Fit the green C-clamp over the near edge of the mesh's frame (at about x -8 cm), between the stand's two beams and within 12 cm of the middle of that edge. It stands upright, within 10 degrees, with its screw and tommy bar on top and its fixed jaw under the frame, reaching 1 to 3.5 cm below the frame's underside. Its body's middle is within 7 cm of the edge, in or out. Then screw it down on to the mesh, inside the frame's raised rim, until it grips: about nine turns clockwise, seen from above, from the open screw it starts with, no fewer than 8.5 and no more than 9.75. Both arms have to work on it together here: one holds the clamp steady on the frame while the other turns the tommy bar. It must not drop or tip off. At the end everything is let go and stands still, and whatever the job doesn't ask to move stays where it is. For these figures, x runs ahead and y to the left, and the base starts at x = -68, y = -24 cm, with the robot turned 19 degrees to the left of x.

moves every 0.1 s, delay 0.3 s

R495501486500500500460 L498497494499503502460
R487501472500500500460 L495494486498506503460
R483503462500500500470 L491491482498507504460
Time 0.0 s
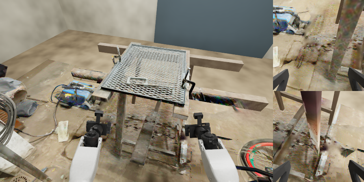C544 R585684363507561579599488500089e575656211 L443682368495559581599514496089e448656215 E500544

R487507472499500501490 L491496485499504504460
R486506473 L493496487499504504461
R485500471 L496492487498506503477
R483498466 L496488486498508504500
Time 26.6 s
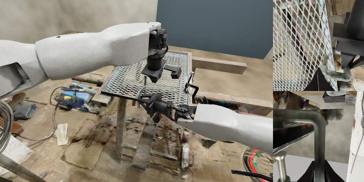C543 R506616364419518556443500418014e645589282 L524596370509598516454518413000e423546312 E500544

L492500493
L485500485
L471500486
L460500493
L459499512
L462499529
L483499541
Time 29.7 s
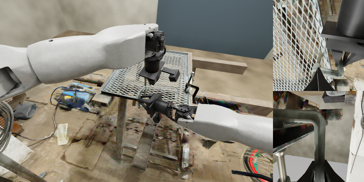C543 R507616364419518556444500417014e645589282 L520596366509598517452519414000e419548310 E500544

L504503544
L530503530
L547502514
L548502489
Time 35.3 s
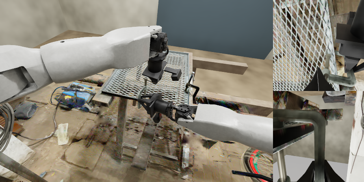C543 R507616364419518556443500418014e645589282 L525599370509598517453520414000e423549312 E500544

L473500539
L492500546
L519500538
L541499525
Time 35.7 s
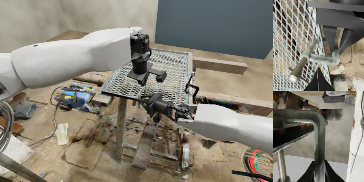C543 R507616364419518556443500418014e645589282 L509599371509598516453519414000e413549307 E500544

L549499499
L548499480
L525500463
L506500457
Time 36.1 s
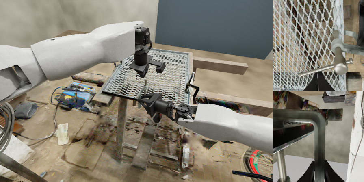C543 R507616364419518556443500418014e645588282 L514599384508598516455518412000e421550311 E500544

L478500465
L458500478
L451500504
L452500523
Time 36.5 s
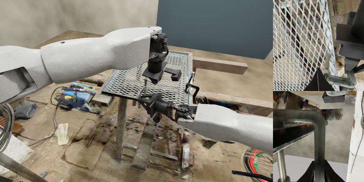C543 R507616364419518556443500418014e645589282 L525599369509598517453520414000e423550312 E500544

L472500536
L489500541
L506500535
L519499524
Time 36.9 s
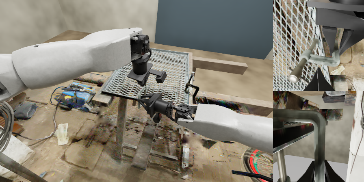C543 R507616364419518556443500418014e645589282 L509600370509598516453519414000e412550307 E500544

L516499513
L508498505
L501499502
L499499502
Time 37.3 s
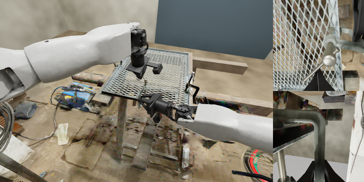C543 R507616364419518556443500418014e645588282 L510600382508598516455518413000e417550310 E500544

L500499502
L500499502
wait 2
L510499503
L519499505
L532500496
L539500486
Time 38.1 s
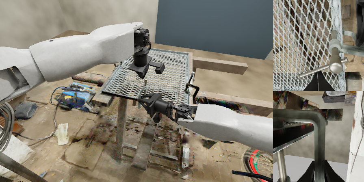C543 R507616364419518556443500418014e645588282 L511600383508598516454518413000e420550311 E500544

L530500469
L520500456
L494501457
L470501466
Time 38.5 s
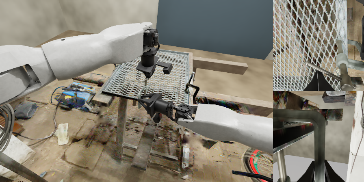C543 R507616364419518556443500418014e645588282 L521600381508598517455519413000e424550313 E500544

L454501489
L450501507
L462501528
L476501540
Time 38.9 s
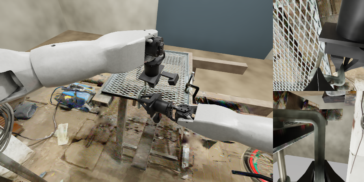C543 R507616364419518556443500418014e645589282 L520600366509598518452520415000e418550310 E500544

L502501541
L525502534
L544502513
L551502496
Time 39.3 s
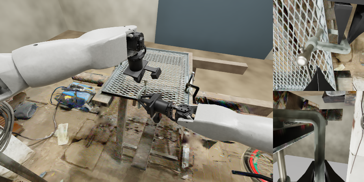C543 R507616364419518556443500418014e645589282 L506600377509598516454518413000e413550307 E500544

L540501474
L527502461
L500502456e482506491
L478502461
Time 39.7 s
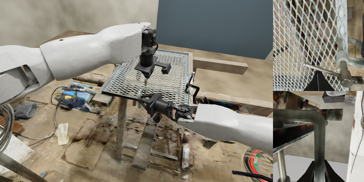C543 R507616364419518556443500418014e645588282 L520600382508598517455519413000e424550313 E500544

L459504480
L452502496
L459502515
L467502525
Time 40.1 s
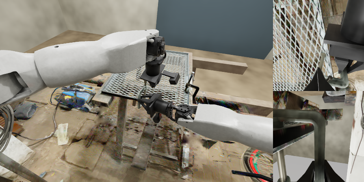C543 R507616364419518556443500418014e645589282 L522600367509598518452520414000e420551311 E500544

L484502532
L497501532
L511501526
L520501520
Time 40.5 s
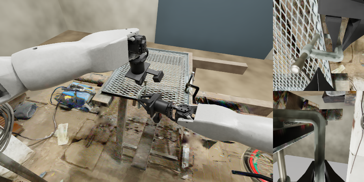C543 R507616364419518556443500418014e645589282 L508601373509598517453519414000e412552306 E500544

L524501513
L525501508
L523501502
L521500498
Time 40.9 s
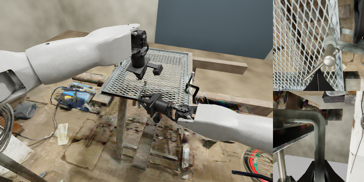C543 R507616364419518556443500418014e645589282 L510601382508598516454518413000e418552310 E500544

L516501497
L513501496
L509501497
L506501498
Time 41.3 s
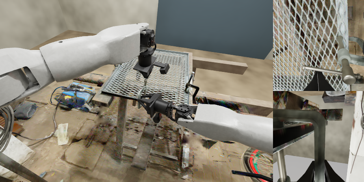C543 R507616364419518556443500418014e645589282 L517601384508598517454518413000e424552313 E500544

L504501498
L503501498
L503501498
L503501498
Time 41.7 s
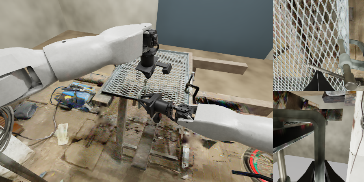C543 R507616364419518556443500418014e645589282 L519601384508598517454519413000e425552313 E500544

L502501499
hold
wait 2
R500500500500500500532 L500490499
R501500500500500500532 L500480499
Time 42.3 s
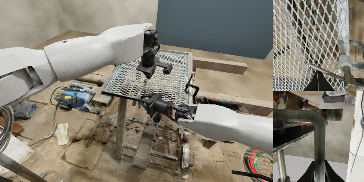C543 R507616364419518556443500418014e645588282 L519601384508598517454519413000e426551313 E500544

R501503499499500499526 L500473500
R504505504499502499507 L500469500
R517502497 L500469503
R528499488 L499474503
R535498483 L498480502e500482500
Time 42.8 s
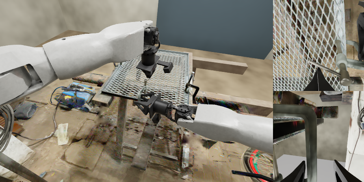C543 R505614362417517553446500416043e646588281 L519597383508599515454517413000e426550314 E500544

R524505486 L498487501e499484499
R518517484497500497500 L497486503
R513520481496499497500 L498486503
R514520480495499497500 L498488502
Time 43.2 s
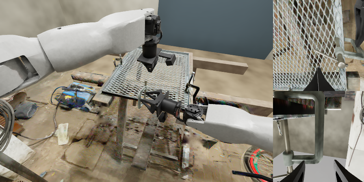C543 R514607360419513557443501418044e652585276 L520589382508599514454517413000e426545314 E500544

R516521485495499496500 L498489502
R513521486495499496500 L499489502
R509520487495500497500 L499490502
R507520487495499497500 L498492502e500490499
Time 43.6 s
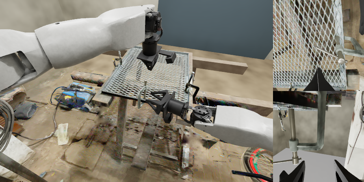C543 R519605357419512557443503418044e656582272 L520587382508598515454517413000e426542314 E500544

R507520488496499497500 L498492502e499489499
R509521488496500497500 L497490503
R508521488495500497500 L498491504
R505522489495499497500 L498493503
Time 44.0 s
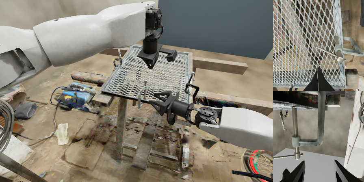C543 R522604355418512557443503418044e659581269 L520585382508599514454517413000e426540314 E500544

R503522492495499497500 L498495502
R502522492495499497500 L498496502
R502522492495499497500 L498496502
R502522493495500497500 L498497502
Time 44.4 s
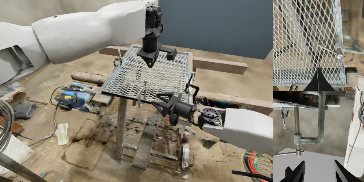C543 R524604353419512557443503418044e660580267 L520584382508599515454517413000e426539314 E500544

R501521493495500497500 L498498501
R501516494497500498500 L498499501
R500508497
R501504499
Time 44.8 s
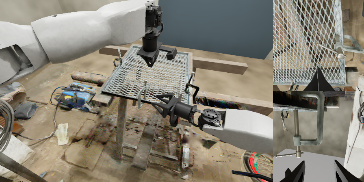C543 R524606352418514556444502418044e661580267 L520583382508599515454517413000e426538314 E500544

hold
hold
hold
hold
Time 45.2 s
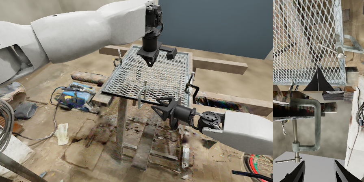C543 R524609351419516556444501417044e661581266 L520583382508598515454517413000e426538314 E500544

hold
hold
hold
hold
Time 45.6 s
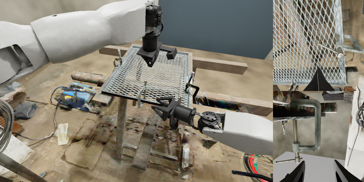C543 R524609351419516556444501417044e661581266 L520583382508598515454517413000e426538314 E500544

hold
hold
hold
hold
